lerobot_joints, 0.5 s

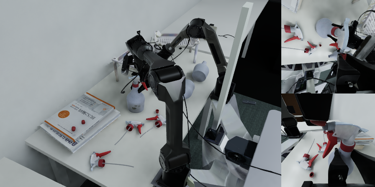R joints 15 121 -61 -86 -67 35, 342 -1 121, 6 96 -28, 100 -6 1, 35. L joints -35 103 -92 -22 69 -51, 285 -7 212, 2 -42 -91, 34 -85 40, 15. Camera -174 795 834, 41 -67 -62, -85 -52 0
{"right_j1.pos": 14.8, "right_j2.pos": 121.0, "right_j3.pos": -60.7, "right_j4.pos": -85.8, "right_j5.pos": -66.6, "right_j6.pos": 35.3, "right_grip.pos": 36, "left_j1.pos": -35.2, "left_j2.pos": 102.8, "left_j3.pos": -92.0, "left_j4.pos": -21.7, "left_j5.pos": 68.5, "left_j6.pos": -51.2, "left_grip.pos": 15}

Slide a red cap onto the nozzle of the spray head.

{"right_j1.pos": 14.8, "right_j2.pos": 121.0, "right_j3.pos": -60.7, "right_j4.pos": -85.8, "right_j5.pos": -66.6, "right_j6.pos": 35.3, "right_grip.pos": 0, "left_j1.pos": -41.0, "left_j2.pos": 98.0, "left_j3.pos": -82.3, "left_j4.pos": -9.5, "left_j5.pos": 53.8, "left_j6.pos": -55.3, "left_grip.pos": 7}
